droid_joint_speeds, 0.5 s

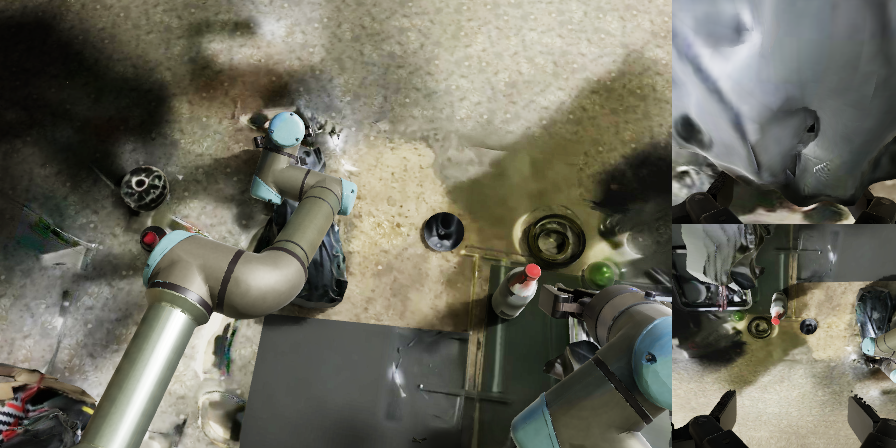R joints 44 -126 111 -96 -71 -41, 377 -294 796, 48 -2 -88, 1 100 -2, 88. L joints 79 10 28 -149 -77 -29, 935 247 30, 39 16 -91, -38 93 0, 88. Camera 60 -14 1724, 37 5 -93, 14 -99 0

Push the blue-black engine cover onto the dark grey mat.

[0.00, 0.00, 0.00, 0.00, 0.00, 0.00, 0.00, -0.01, -0.01, -0.17, 0.48, -0.06, -0.07, 0.00]
